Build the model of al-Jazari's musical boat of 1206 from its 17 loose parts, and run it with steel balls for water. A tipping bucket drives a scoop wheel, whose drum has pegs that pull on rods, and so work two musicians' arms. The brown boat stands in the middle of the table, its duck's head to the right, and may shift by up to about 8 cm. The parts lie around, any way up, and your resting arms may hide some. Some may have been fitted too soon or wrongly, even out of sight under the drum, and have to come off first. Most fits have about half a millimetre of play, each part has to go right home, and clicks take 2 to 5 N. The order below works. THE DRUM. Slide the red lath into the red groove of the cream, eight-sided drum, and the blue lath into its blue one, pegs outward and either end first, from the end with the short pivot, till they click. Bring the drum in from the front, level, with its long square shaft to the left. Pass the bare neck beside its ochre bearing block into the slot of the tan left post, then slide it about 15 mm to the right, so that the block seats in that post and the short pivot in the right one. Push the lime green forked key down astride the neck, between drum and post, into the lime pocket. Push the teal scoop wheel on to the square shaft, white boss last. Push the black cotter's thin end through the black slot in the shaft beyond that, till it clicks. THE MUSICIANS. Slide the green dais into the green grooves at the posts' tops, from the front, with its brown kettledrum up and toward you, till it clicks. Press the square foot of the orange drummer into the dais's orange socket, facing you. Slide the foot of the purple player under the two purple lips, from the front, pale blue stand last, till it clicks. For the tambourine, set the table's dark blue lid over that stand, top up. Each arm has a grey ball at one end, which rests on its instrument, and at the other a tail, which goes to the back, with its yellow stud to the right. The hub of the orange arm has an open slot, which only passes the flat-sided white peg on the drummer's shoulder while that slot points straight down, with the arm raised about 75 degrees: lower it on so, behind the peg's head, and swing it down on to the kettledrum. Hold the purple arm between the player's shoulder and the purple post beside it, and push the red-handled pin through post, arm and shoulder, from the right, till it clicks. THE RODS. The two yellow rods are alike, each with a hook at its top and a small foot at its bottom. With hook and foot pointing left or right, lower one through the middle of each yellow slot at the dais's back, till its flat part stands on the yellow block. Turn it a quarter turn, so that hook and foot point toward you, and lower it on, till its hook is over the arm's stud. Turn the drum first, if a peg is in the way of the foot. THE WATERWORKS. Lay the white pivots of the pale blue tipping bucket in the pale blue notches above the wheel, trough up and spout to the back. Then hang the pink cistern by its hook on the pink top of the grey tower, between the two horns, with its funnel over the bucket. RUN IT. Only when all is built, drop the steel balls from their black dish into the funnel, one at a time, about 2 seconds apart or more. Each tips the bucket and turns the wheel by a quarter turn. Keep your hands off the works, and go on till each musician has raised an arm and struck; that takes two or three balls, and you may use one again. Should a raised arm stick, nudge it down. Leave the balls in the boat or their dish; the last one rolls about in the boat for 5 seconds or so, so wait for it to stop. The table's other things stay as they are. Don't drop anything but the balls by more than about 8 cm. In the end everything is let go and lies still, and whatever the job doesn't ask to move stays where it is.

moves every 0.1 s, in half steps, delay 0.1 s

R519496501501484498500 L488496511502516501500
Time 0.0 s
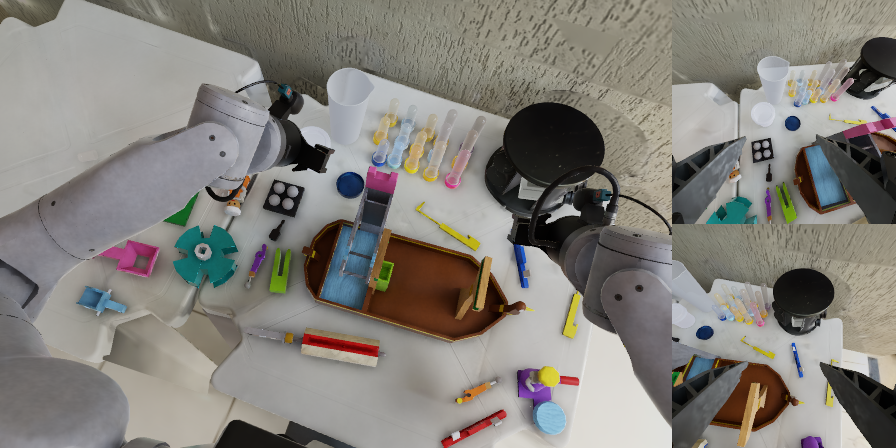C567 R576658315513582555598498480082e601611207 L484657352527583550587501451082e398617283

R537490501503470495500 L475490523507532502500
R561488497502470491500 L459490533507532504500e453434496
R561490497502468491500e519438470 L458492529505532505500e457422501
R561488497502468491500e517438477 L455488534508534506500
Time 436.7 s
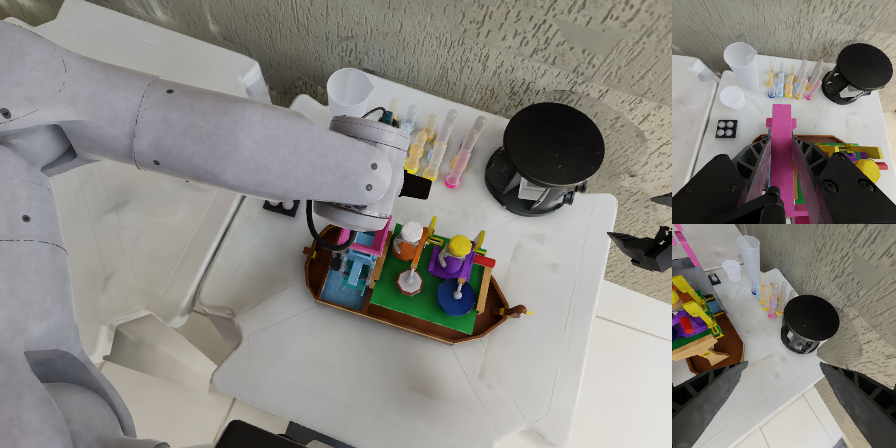C567 R604651316476579557581484556082e604562213 L514651332517588545596497471022e427576311

L503494503
L502496501
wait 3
L501502502501500502490
L501506502
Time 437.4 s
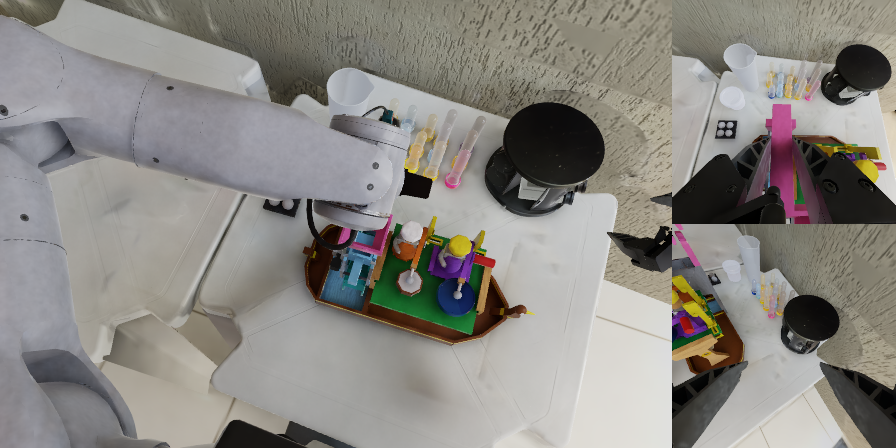C567 R604651316476579557581484556082e604562213 L514651332517587545595497470022e427574311

L501508502501500504490
L499508502
L501508502501502504490e510484499
L499508502e510482499
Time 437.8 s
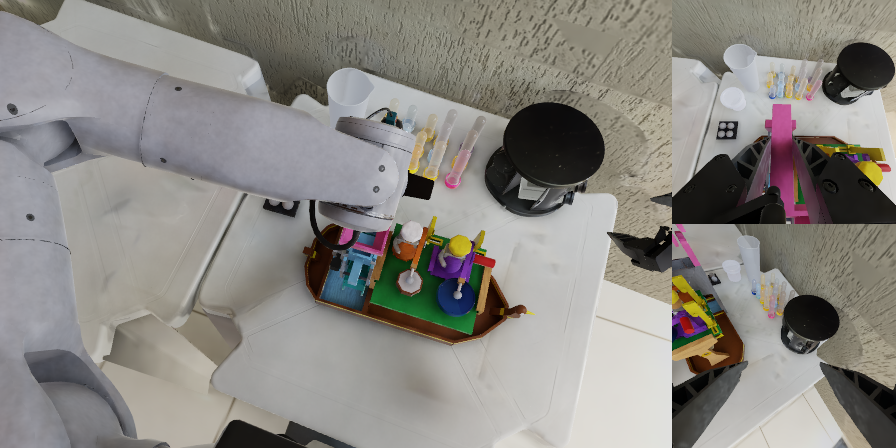C567 R604651316476579557581484556082e604562213 L514652332515588546595499470022e429574311

L499506504
L499510504
L501512502
L500510500
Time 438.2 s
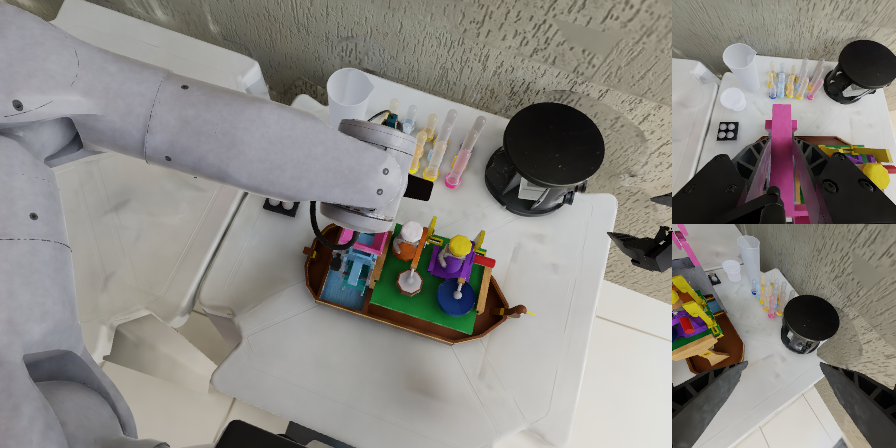C567 R604651316476579557581484556082e604562213 L514653333515587546595500469022e430572311

L500512500
L501512502
L501514502e508492500
L501510502e506490500
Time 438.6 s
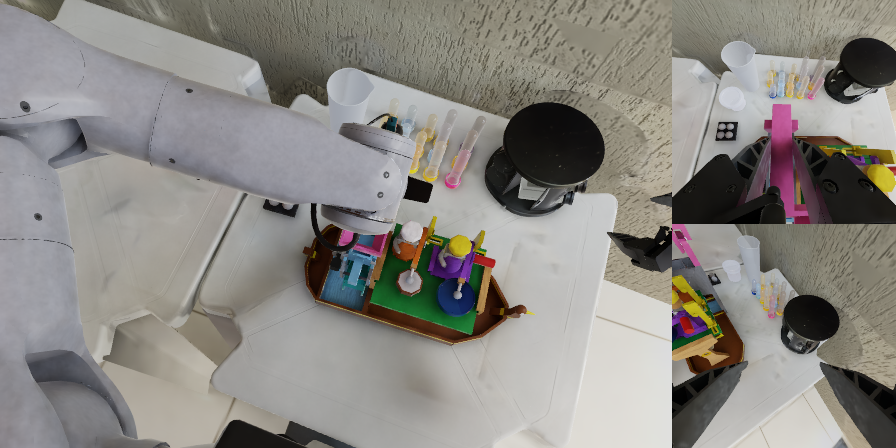C567 R604651316476579557581484556082e604562213 L515655333515587546595500469022e431573311

L499508502
L498510501
L498508501502500499490
L500506500
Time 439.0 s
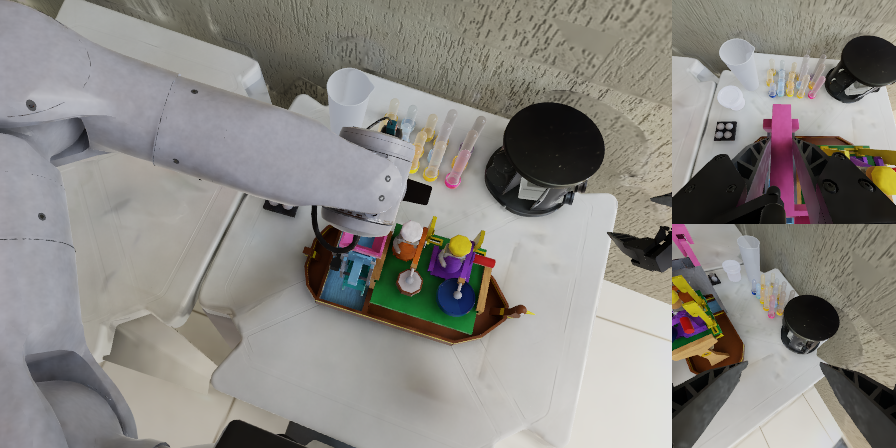C567 R604651316476579557581484556082e604562213 L515657333515587546595500469022e432572311

hold
hold
hold
L498506501
L498508501
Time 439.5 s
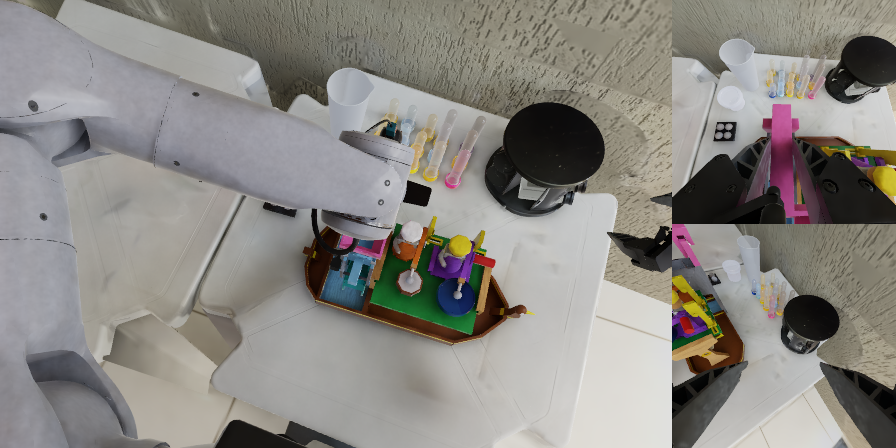C567 R604651316476579557581484556082e604562213 L515657333515587547595500469022e432572312

L498506501
L500504500
L500506500502500499490
L500508500
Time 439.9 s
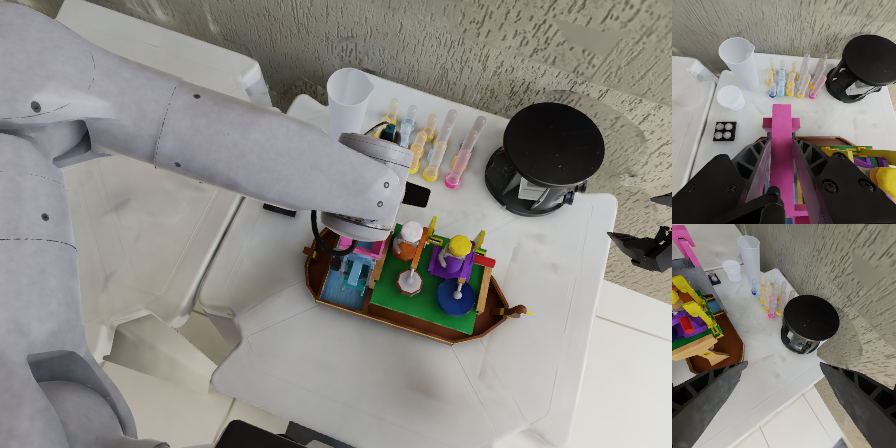C567 R604651316476579557581484556082e604562213 L515658333515587547595500469022e432573312

L498508501
L498508499
L498510499
L498512499
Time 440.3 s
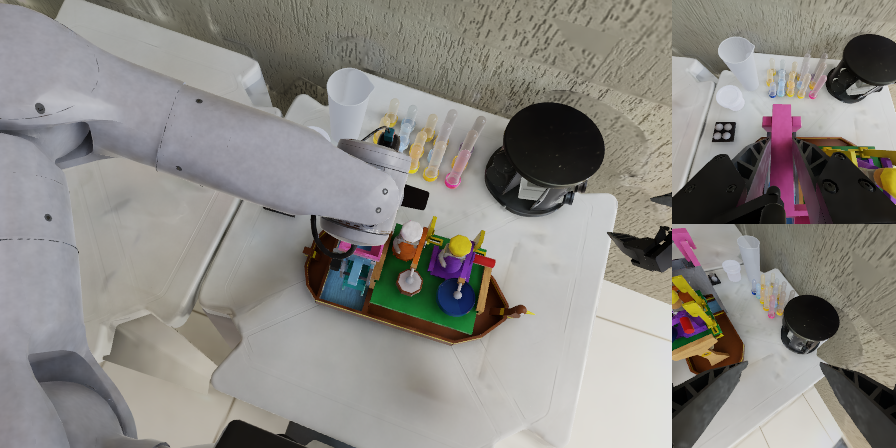C567 R604651316476579557581484556082e604562213 L514659333515587548595500469022e432573312

L499508498
L499510498
L500512500
L498510499
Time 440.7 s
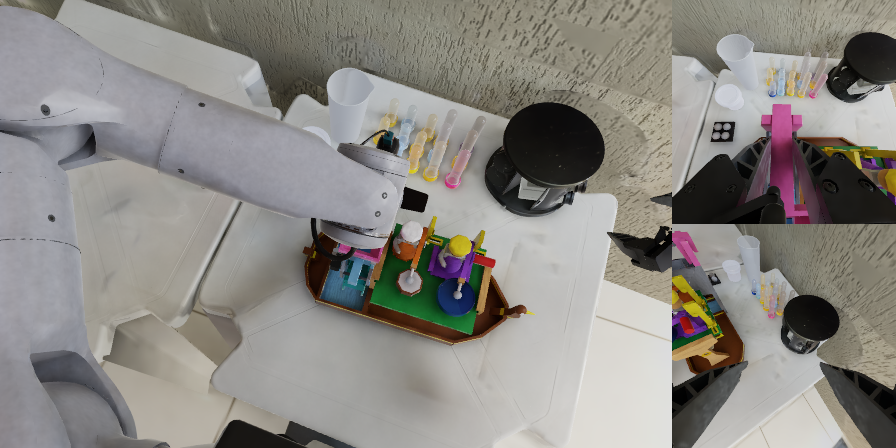C567 R604651316476579557581484556082e604562213 L514661333515586548595500469022e433574312

L498506499
L498504499
L498504499
L498504499
L498504499
L498504499
L498504499
L498504499
L500502500498500501514
L501500502500500500509
L498484492500500500506
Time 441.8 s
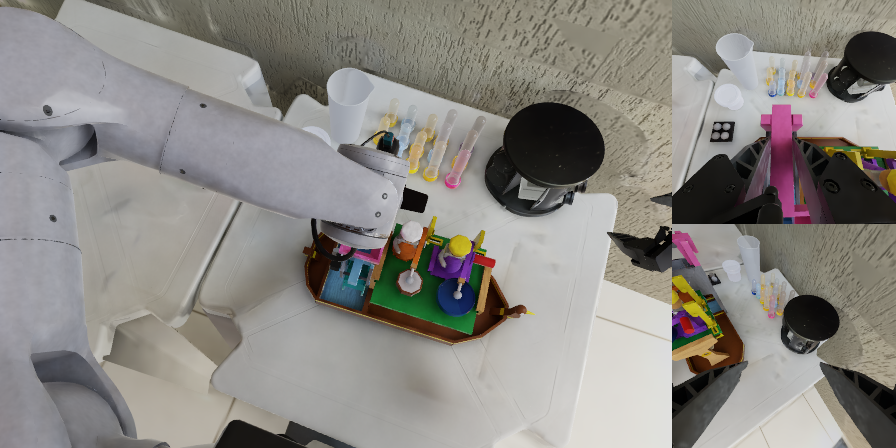C567 R604651316476579557581484556082e604562213 L514662333515586548595500469027e433574312

L495468481
L495456481
L495456481
L469454493494508500500
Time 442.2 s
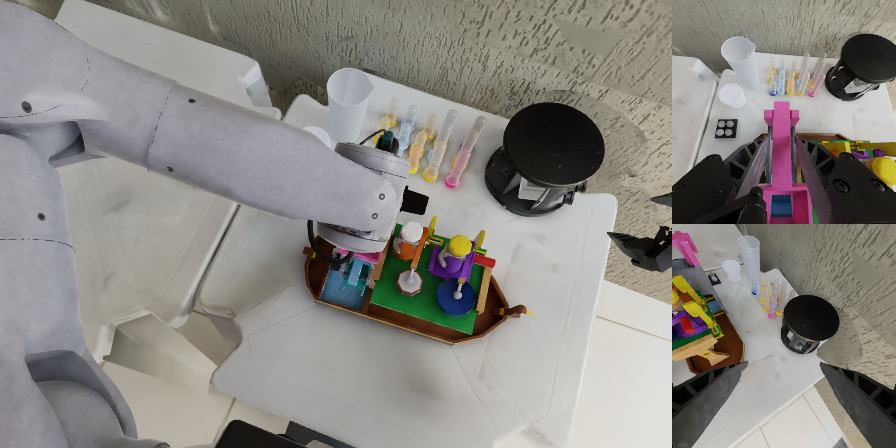C567 R604651316476579557581484556082e604562213 L513656330515587548595501469030e430572311

L444454508487516499500
L434472532488516501506
L436494539488516503506
L434508542489516505500
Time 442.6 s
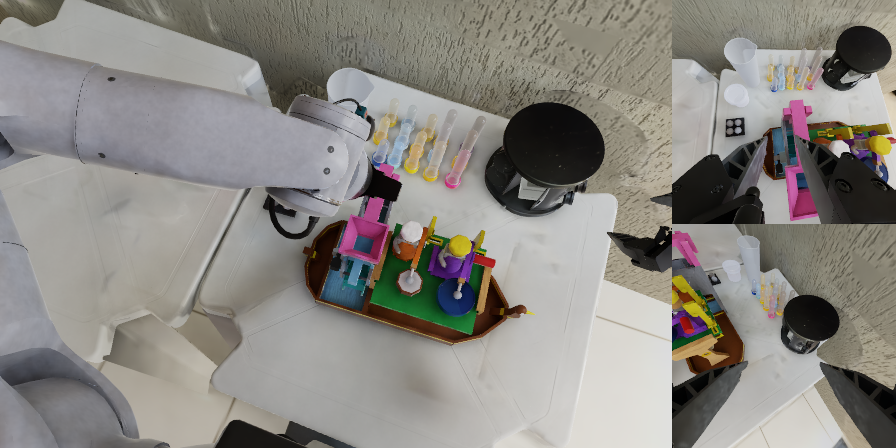C567 R604651316476579557581484556082e604562213 L505650331519590539591499459032e418569307

L441520542491516504500
L449534542491516504500
L450542540489516507500
L454550537490514509500
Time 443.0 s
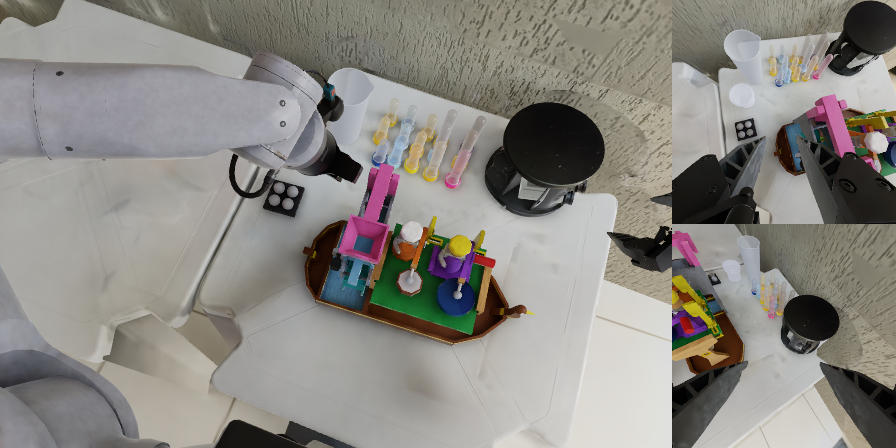C567 R604651316476579557581484556082e604562213 L493655340521593529584498445035e408571302

L460556535489514507500
L462560530489516507500e503528505
L475538517493508506500
L483540513493508506500
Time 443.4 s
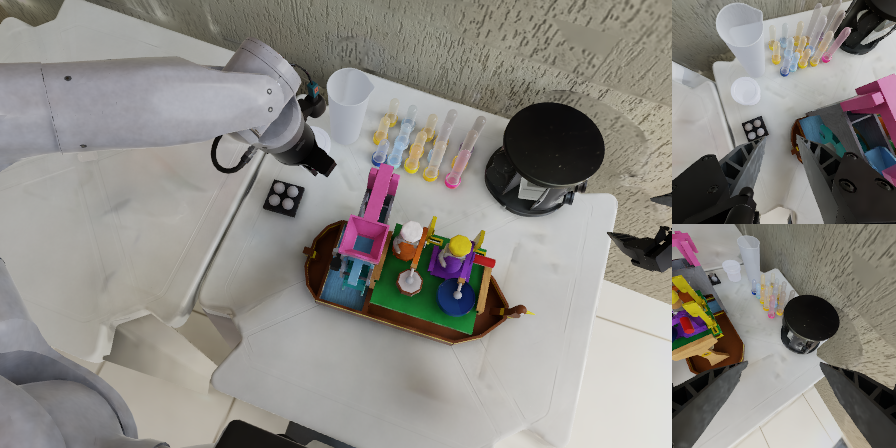C567 R604651316476579557581484556082e604562213 L485665347519596521577499436035e408575303

L483550521493516506500
L473564524492516508500
L480542511493508506500
L484544508493508506500e528496513
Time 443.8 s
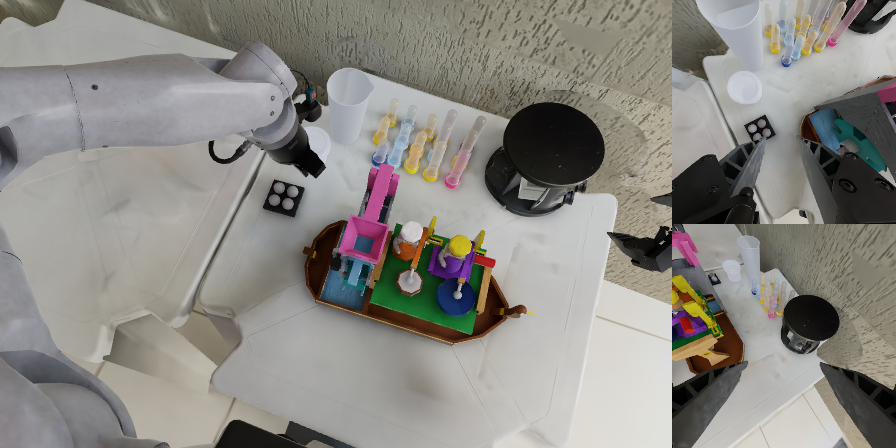C567 R604651316476579557581484556082e604562213 L482675351517597515571499429035e411579305

L481556513492516508500e540498519
L472566520492518510500
L482540511496508507500
L481546505496508507500
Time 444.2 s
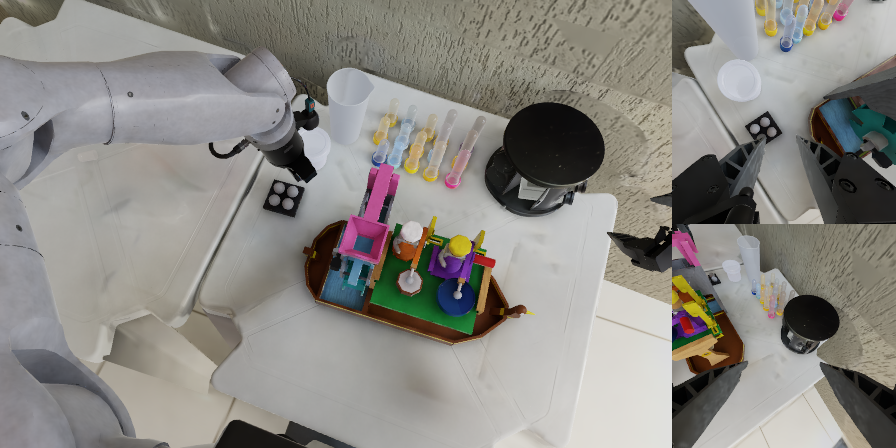C567 R604651316476579557581484556082e604562213 L478685354514599509563498423035e418580308

L481556505494516508500e548508517
L474564503493516512500e556510518
L479542506497512511500
L488534503496508507500
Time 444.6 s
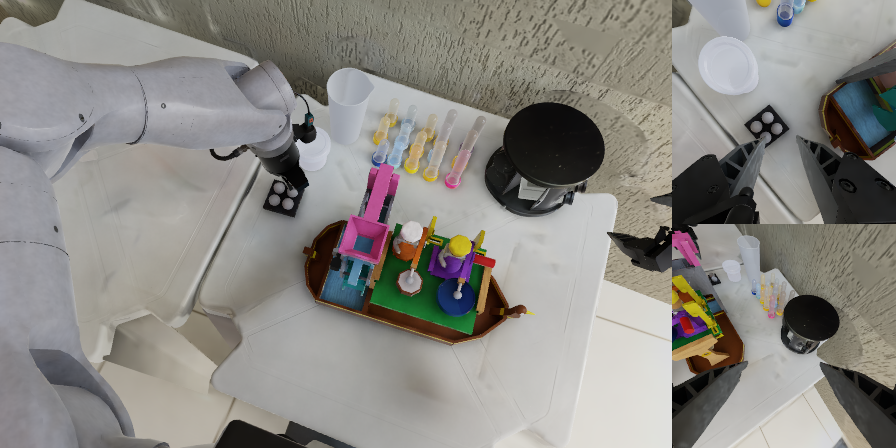C567 R604651316476579557581484556082e604562213 L474695355508600504555499417035e425582311

L487534499496508507500
L489532497496508507500
L491526496498506507500
L493520498500504506500e528502505
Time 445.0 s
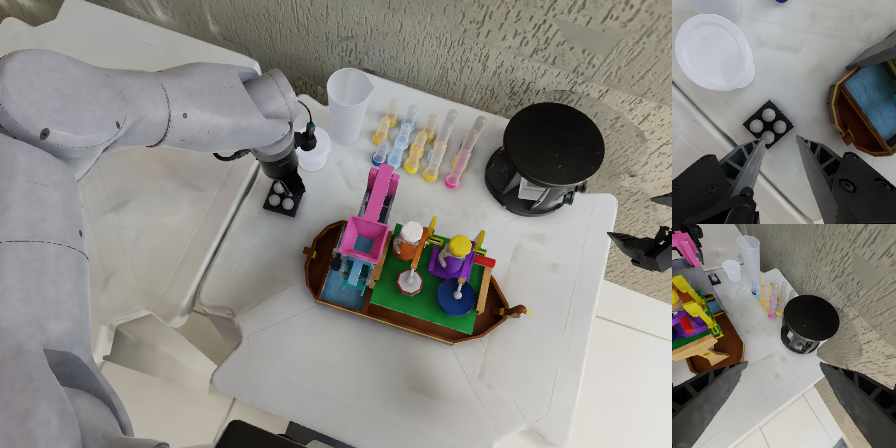C567 R604651316476579557581484556082e604562213 L472701355504600501551499414035e430585312

L495518497497504505500e526500504
L494512502499504504500
L497510503501504502500
L495512497
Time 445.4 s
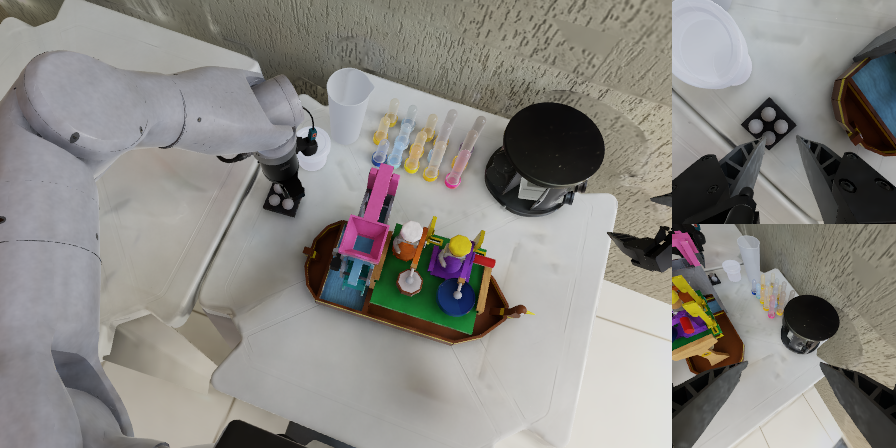C567 R604651316476579557581484556082e604562213 L471704355501600500548500412035e435586312

L495512497499502502500
L495512497497502505500e521502503
L498506499e517498502
hold
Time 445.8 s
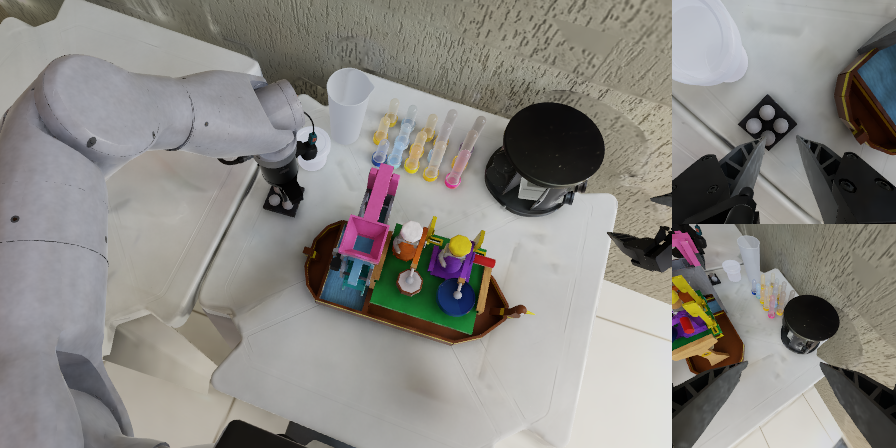C567 R604651316476579557581484556082e604562213 L471707354499600499547499412035e437587313

hold
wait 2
L500518500499504498500
L500532500499506498500
L497538497500506500500
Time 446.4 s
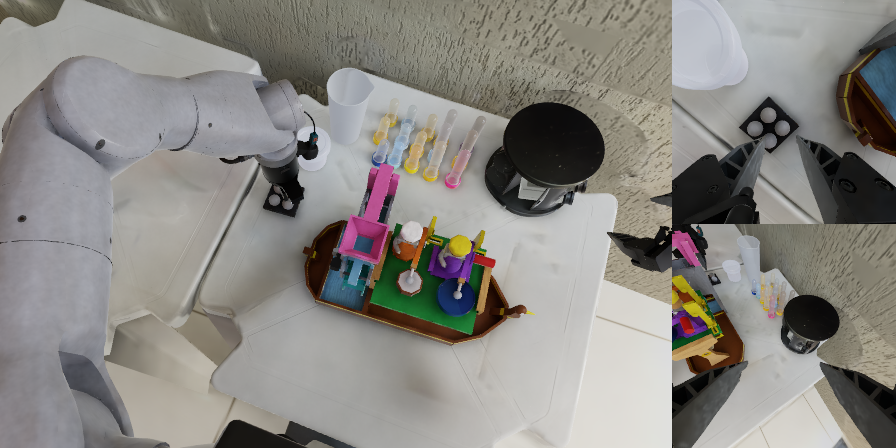C567 R604651316476579557581484556082e604562213 L471707355500600499545499411035e438587313

L499524496
L499520496
L499520498
L499520496
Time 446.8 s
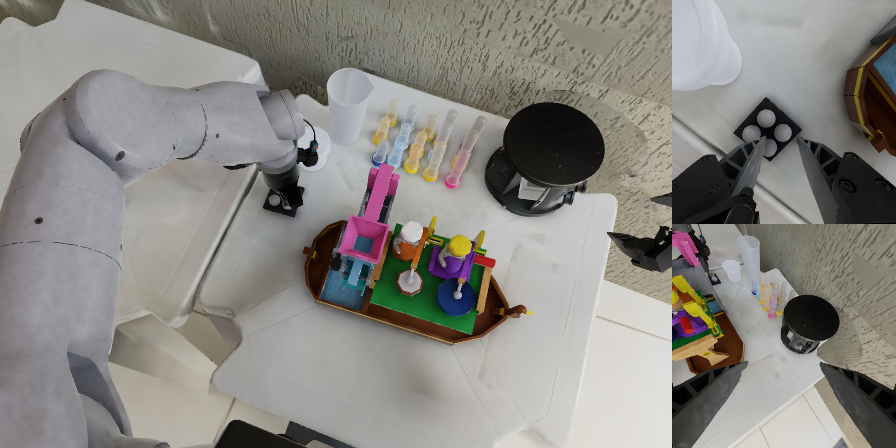C567 R604651316476579557581484556082e604562213 L471713355500600500543500410035e440592312

L499512496
L499510496
L499512498
L499516496
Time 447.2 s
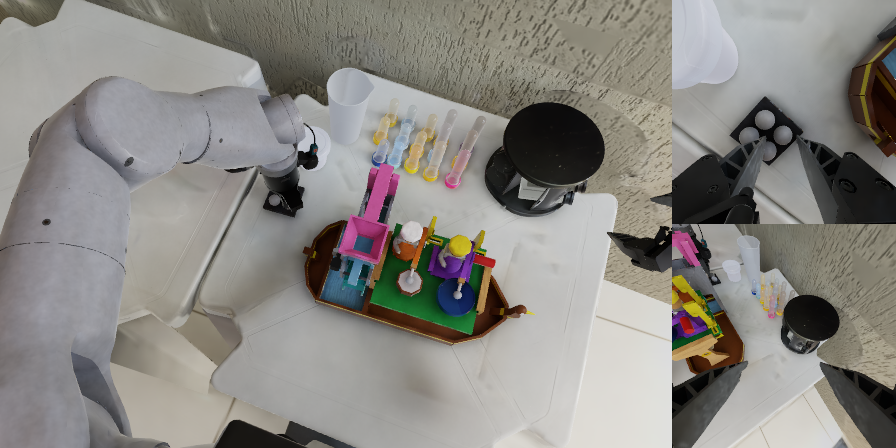C567 R604651316476579557581484556082e604562213 L471715355500600500543500410035e441593312

L499516496
L501514496
L501508498500500500465
L501504498500500500465
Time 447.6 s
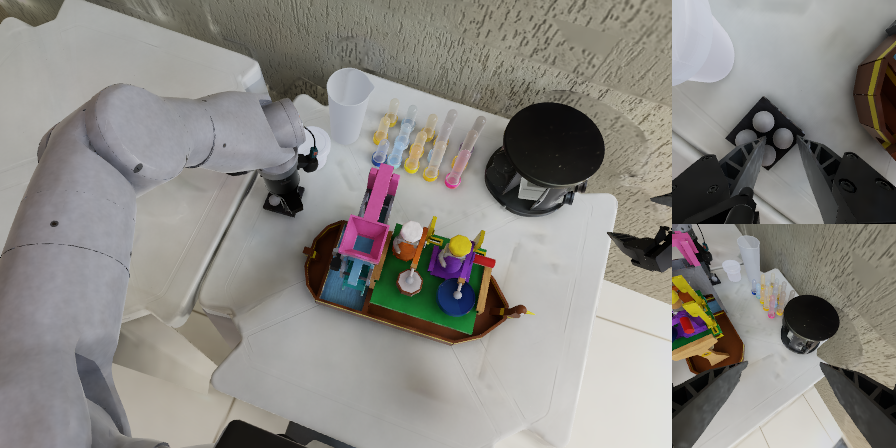C567 R604651316476579557581484556082e604562213 L470718355500600499543500410035e442595312

L499502498500500500479
L499502498500500500480
L499502498500500500480
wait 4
L500482500
L500464500
L501446502
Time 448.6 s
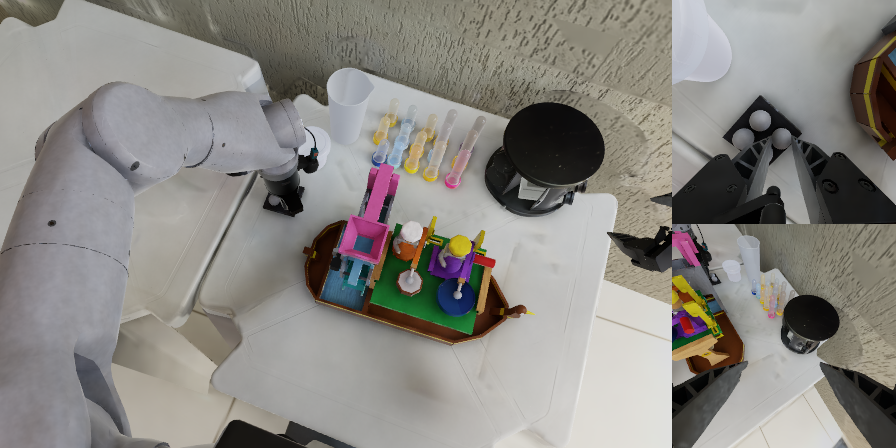C567 R604651316476579557581484556082e604562213 L471716354500600499543499410022e441594312

L501438502500502500490
L510418491500506500490
L516400481500506500490
L526392473501506498490
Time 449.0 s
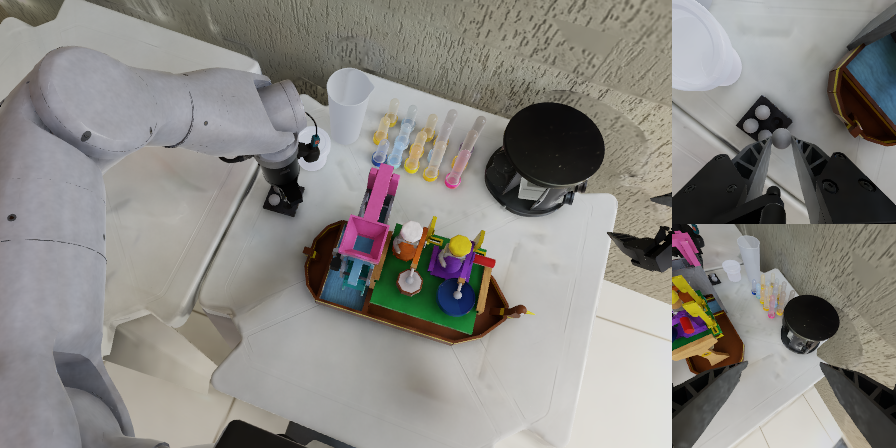C567 R604651316476579557581484556082e604562213 L472702352499600499541499409022e436583313

L531392467501506498490
L538396457499508498490
L542398456501506498490
L543402452501506498490e499420480
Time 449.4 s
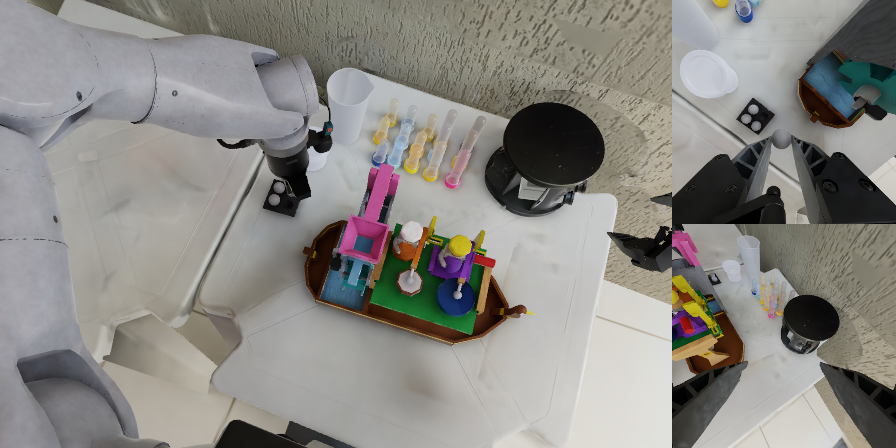C567 R604651316476579557581484556082e604562213 L478682344499600499537499407022e430567310

L545404449501506498490e510416477
L541408450502508501490
L542410448502508501490
L549412442502508499490
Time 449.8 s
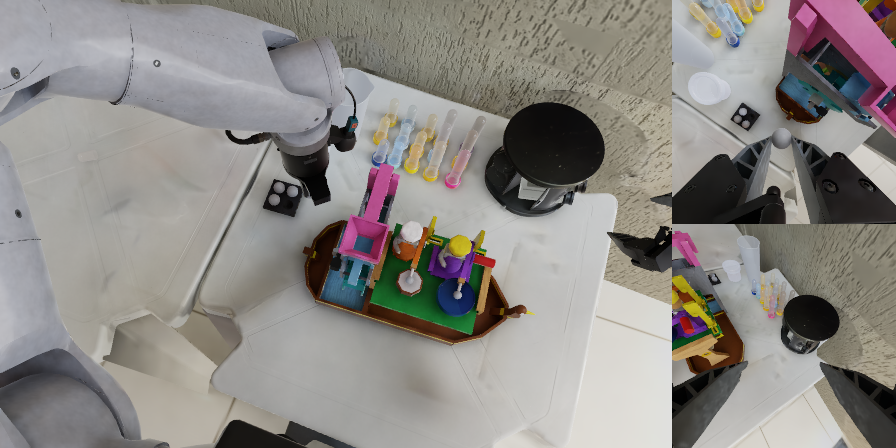C567 R604651316476579557581484556082e604562213 L486663333500600499533499406022e431553306

L552416439502510499490e530424463
L554424436502510499490e545420457
L552428437504510501490
L547456440504510501490
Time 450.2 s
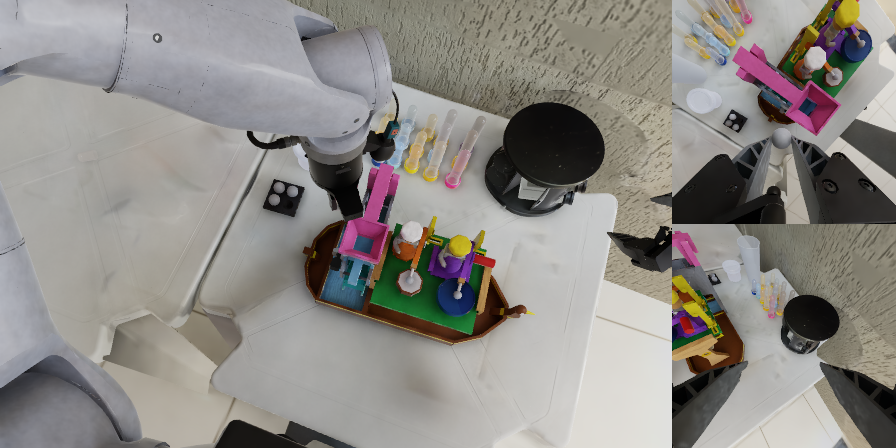C567 R604651316476579557581484556082e604562213 L497647320500600499529499404021e437540299

L544478445502512499490
L526492464500508500490e546464469
L514514482500506500490e549472475
L502532493503506503490
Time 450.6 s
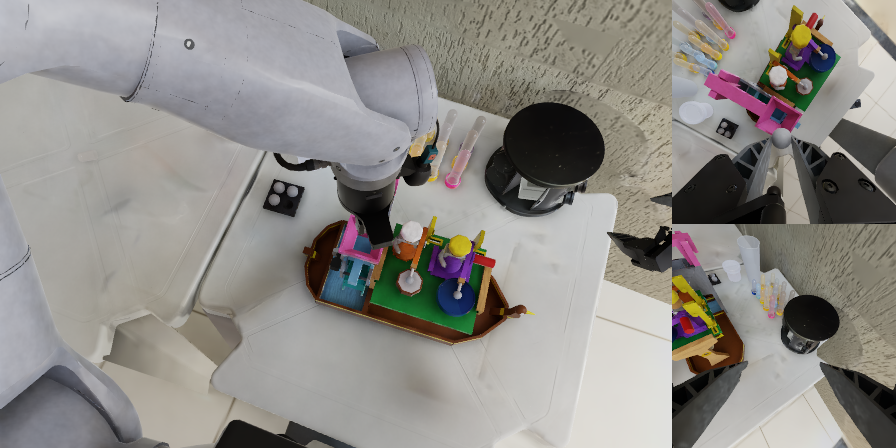C567 R604651316476579557581484556082e604562213 L505644311501600499523499403021e444533294

L500528492
L498524494
L499524498e529494491
L498524499e534492487
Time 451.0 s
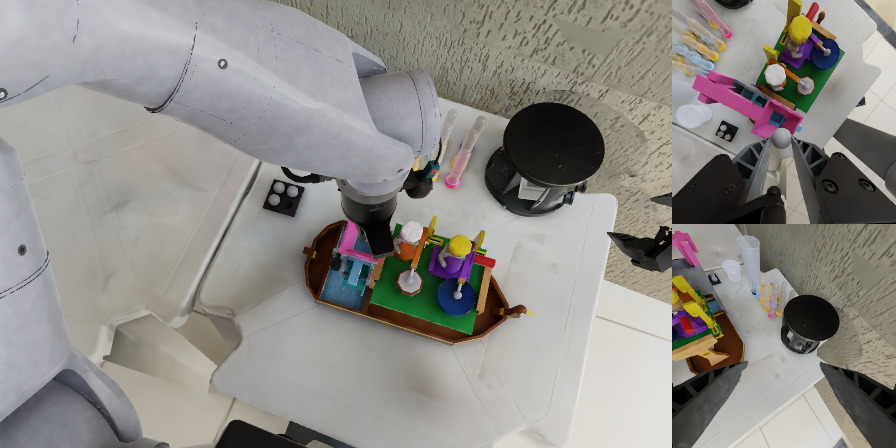C567 R604651316476579557581484556082e604562213 L506649310501600500520500402021e449533293

L495512503
L499510502
L500510500
L498512499e519496493
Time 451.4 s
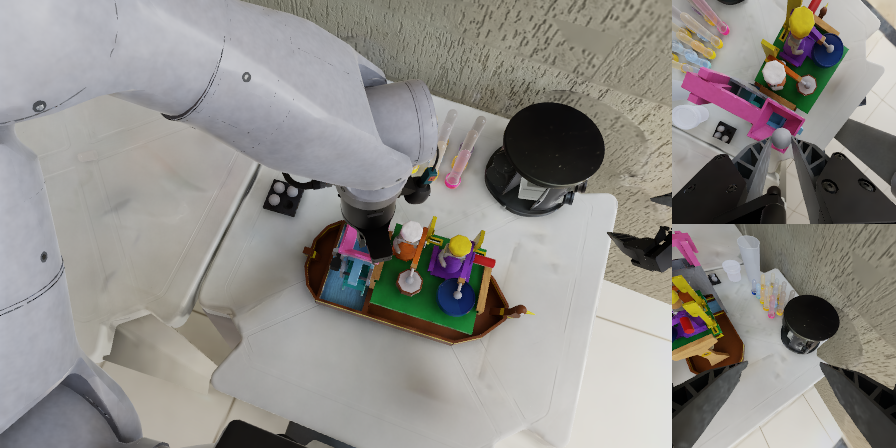C567 R604651316476579557581484556082e604562213 L506652310500600500520500402021e454532292

L498512499e520494491
L496510501
L498510501
L500510500
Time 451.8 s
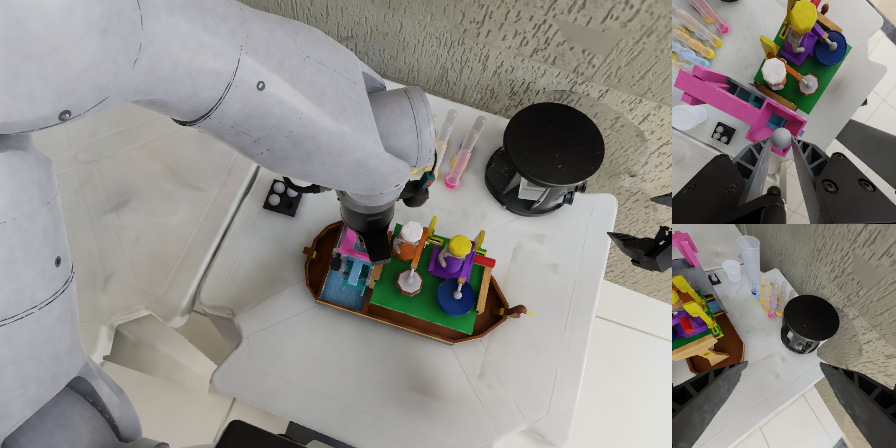C567 R604651316476579557581484556082e604562213 L505654310500600500520500402021e456532292

L500506500
hold
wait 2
L498500501500500500514
L498500501500500500510
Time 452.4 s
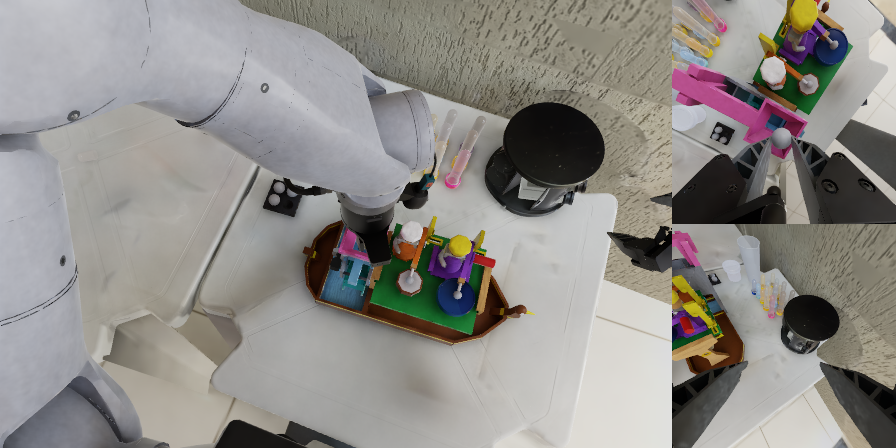C567 R604651316476579557581484556082e604562213 L505655310500600500520500402021e457532292

L500500500500500500507
hold
hold
hold
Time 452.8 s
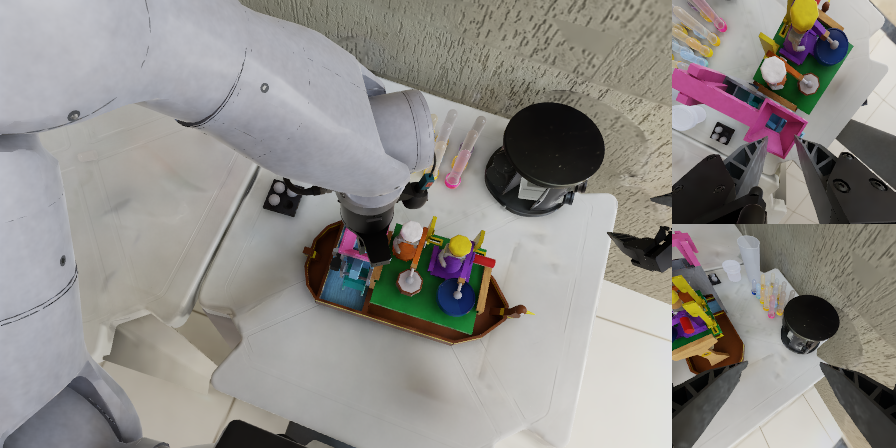C567 R604651316476579557581484556082e604562213 L505655310500600500520500402031e457532292

L500480500
L500460500
L480444526502494499500
L459440550502486499500
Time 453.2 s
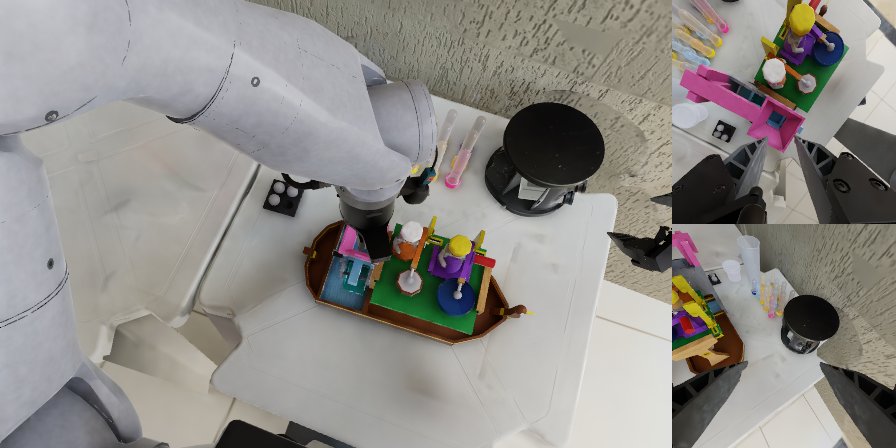C567 R604651316476579557581484556082e604562213 L504650310500600500521500402031e454531290

L453476558499486498506
L456512555499490498506e487506507
L456532546498492501500e501512512
L466522536
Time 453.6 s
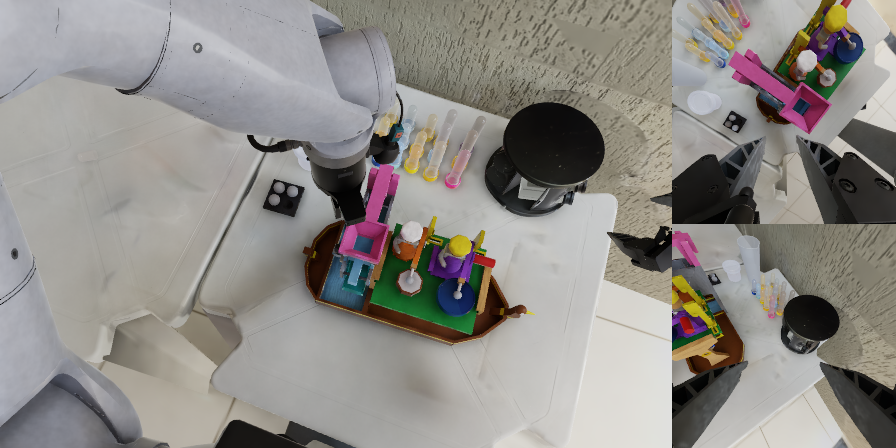C567 R604651316476579557581484556082e604562213 L497647319501600499528499404035e448529290

L471528532500494500500
L466538538500494500500
L459546542498494501500
L472532528
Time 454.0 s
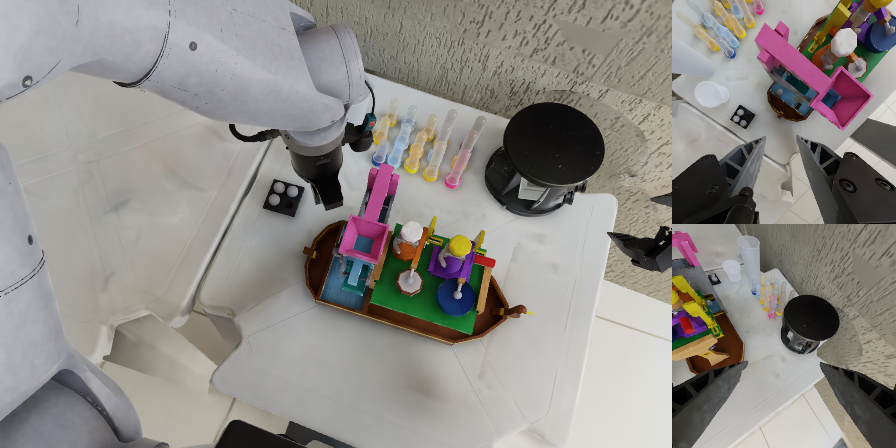C567 R604651316476579557581484556082e604562213 L489654329500600500531500405036e447534294

L472534528500494500500
L470542535e500530523
L461552539498494501500
L474536527
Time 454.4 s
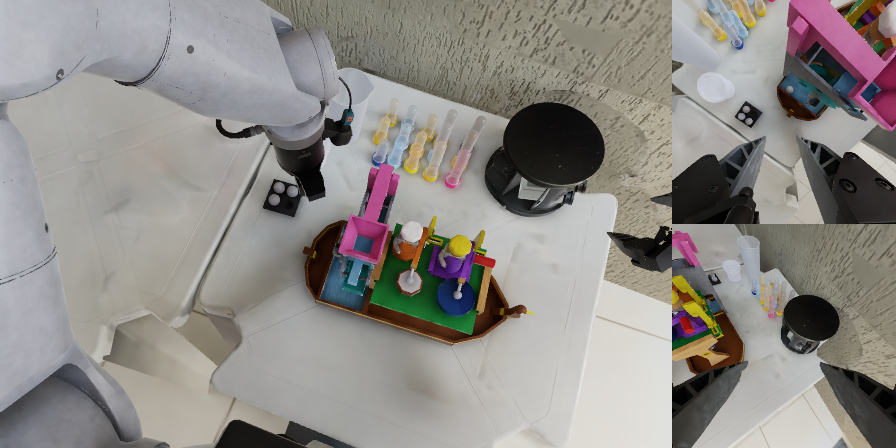C567 R604651316476579557581484556082e604562213 L483662336500600500534500406036e446539299

L474538527
L473548532500496500500
L463558534501494502500
L473540524
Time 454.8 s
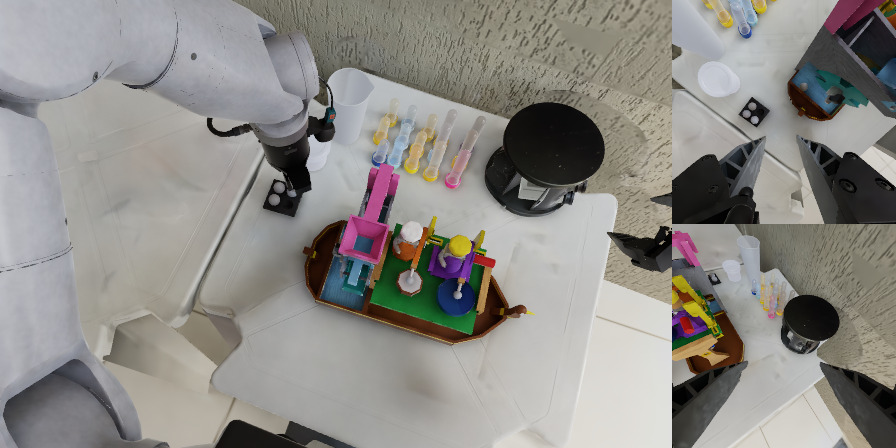C567 R604651316476579557581484556082e604562213 L477670342500600500536500407036e445546304

L475540523498496501500e487538520
L475550529498494499500e487550522
L471560530498494501500
L478544520
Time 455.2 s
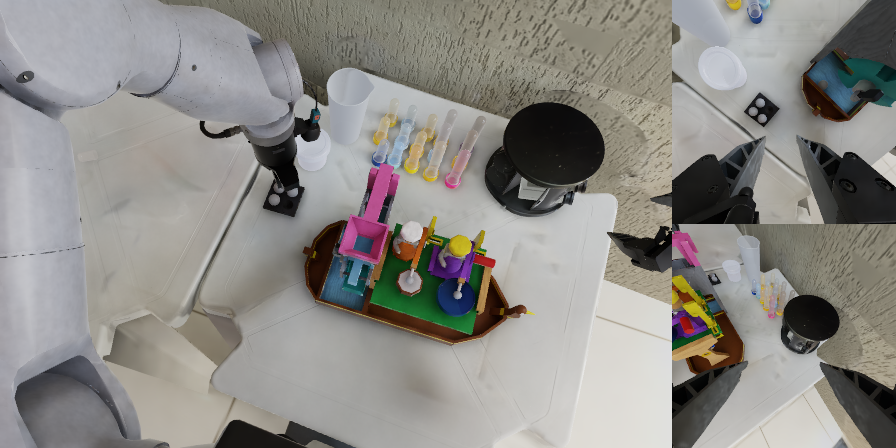C567 R604651316476579557581484556082e604562213 L472680348500600499539500408036e444555308

L478546520500496500500
L477556524499494498500
L473562524498494501500
L479546516
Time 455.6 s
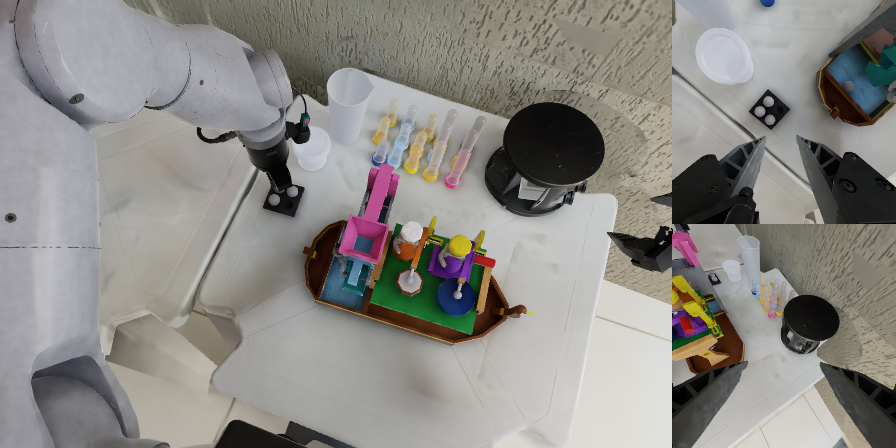C567 R604651316476579557581484556082e604562213 L468690353500600499542499409036e445564311

L486542510501496502500
L492540508
L497538505500498500500e493538506
L499528504e493532504
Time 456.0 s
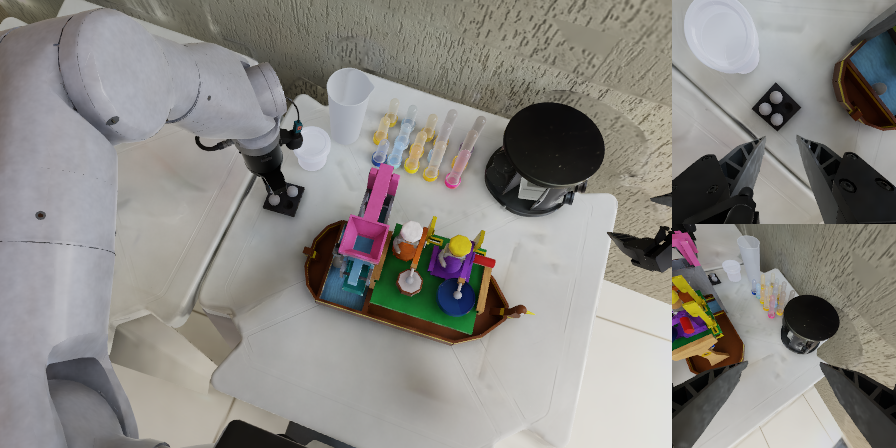C567 R604651316476579557581484556082e604562213 L464699355499600500544500410036e445572313

L497524503499496498500
L497518503
L501514502
L501512502
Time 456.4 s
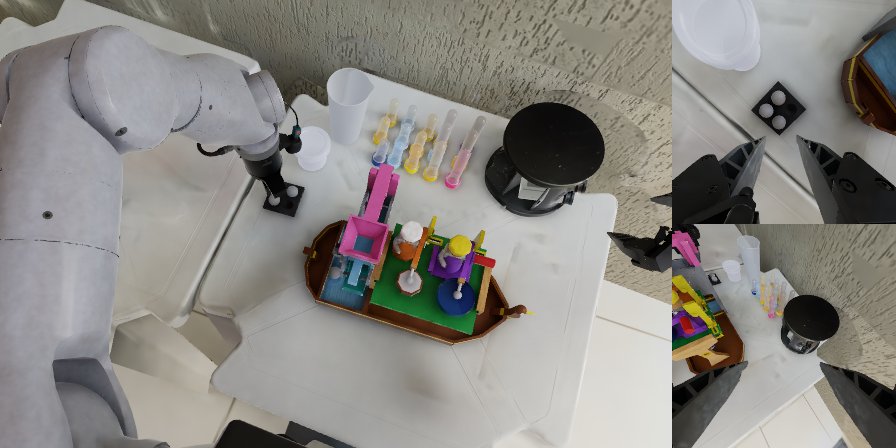C567 R604651316476579557581484556082e604562213 L464703356499600500545500411036e445577313

L502512501498498501500
L502512501
L502512501
L500508500
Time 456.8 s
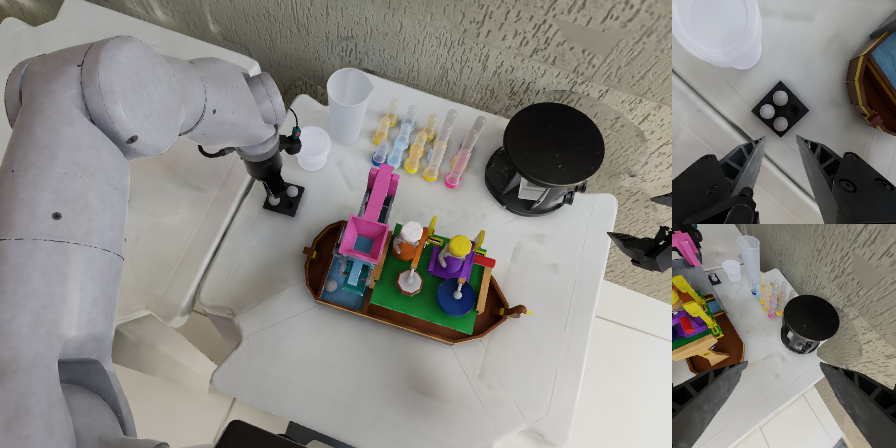C567 R604651316476579557581484556082e604562213 L463705357499600499546500411036e445579313

L504504499
L504500499
L504500499
L504500499
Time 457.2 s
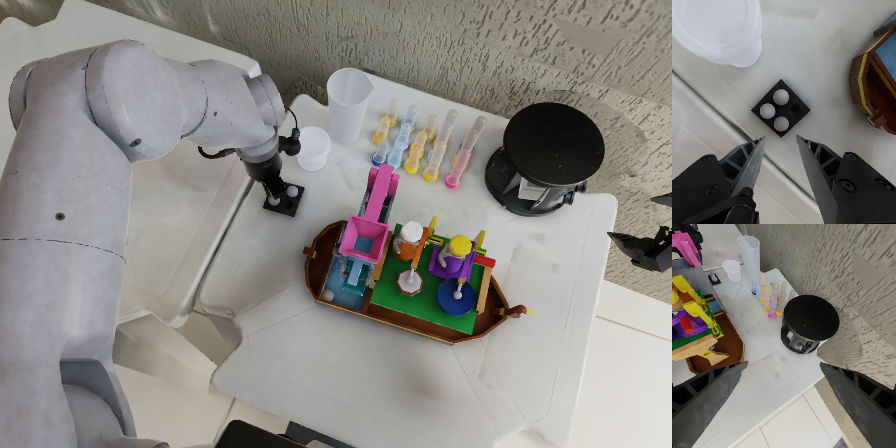C567 R604651316476579557581484556082e604562213 L463706357499600499546500411036e445581313

L504500499
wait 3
L502512499501502498500
L501526502501504498500
L496532501500506500500
L498532501500506500500
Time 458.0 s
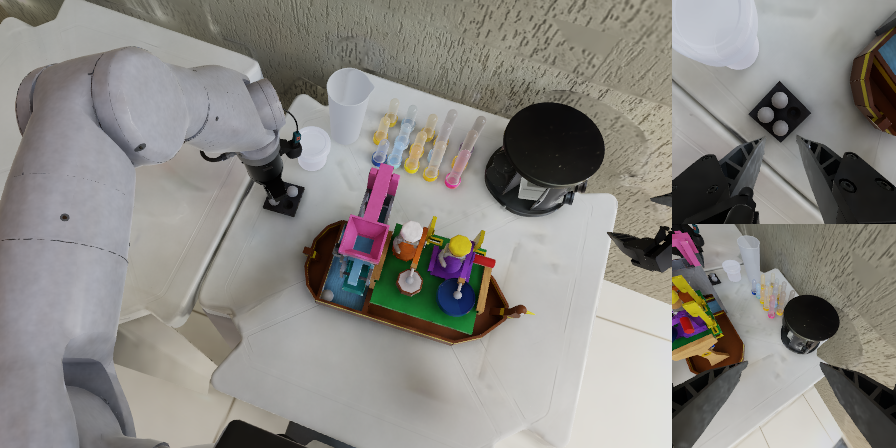C567 R604651316476579557581484556082e604562213 L464709357501600499544499410036e446583313

L498520501
L498516501
L499516502
L498518501
